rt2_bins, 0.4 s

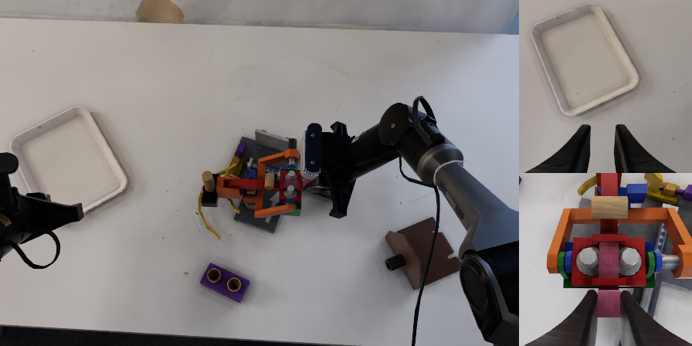R 341 -72 120, 0 52 -85, 100 -2 -1, 15. L 228 331 247, 58 12 -81, 17 -99 -3, 17. Camera -1 -14 873, 43 4 -90, 6 -100 -2

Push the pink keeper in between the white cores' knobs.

0 129 128 128 127 128 128 222 128 128 128 128 128 128 206
